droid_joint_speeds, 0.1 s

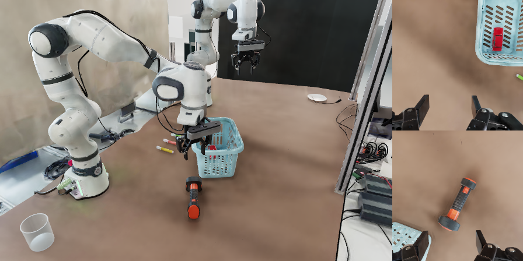R joints 17 -11 0 -134 0 123 50, 454 -385 251, 0 0 -100, -54 -84 0, 70. L joints -22 0 -21 -99 3 99 12, 434 167 414, 4 2 -100, -80 -59 -5, 63. Camera 882 -1126 857, -43 75 -50, 87 49 0

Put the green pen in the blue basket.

[0.00, 0.00, 0.00, 0.00, 0.00, 0.00, 0.00, 0.20, 0.01, -0.02, 0.01, -0.02, -0.01, 0.02, 0.02, 0.29]
